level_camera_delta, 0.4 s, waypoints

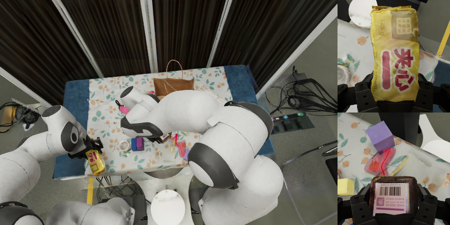R -40 939 262, 43 84 -33, -76 13 -64, 58. L -380 923 171, 16 94 -30, -89 0 -46, 49. Camera 1045, -2 92 39, 100 2 0

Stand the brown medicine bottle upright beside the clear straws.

R630448490523483528482 L500500500500500500499
